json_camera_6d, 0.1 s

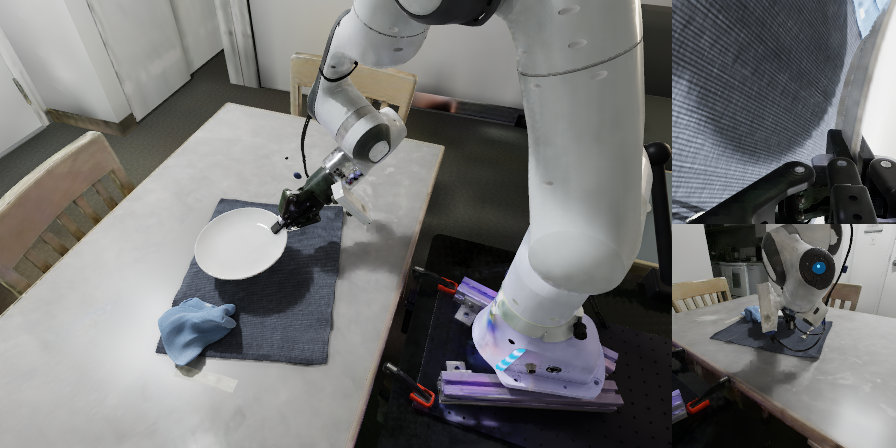R -128 10 906, -74 66 13, -48 -39 -78, 6. Camera 741, 0 -69 -72
{"arm": {"position": [-0.128, 0.010, 0.906], "rotation": [0.467, 0.644, -0.606, -0.485, -0.387, -0.784], "gripper": 0.006}}

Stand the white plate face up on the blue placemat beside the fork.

{"arm": {"position": [-0.130, 0.033, 0.906], "rotation": [0.414, 0.659, -0.628, -0.523, -0.393, -0.757], "gripper": 0.000}}
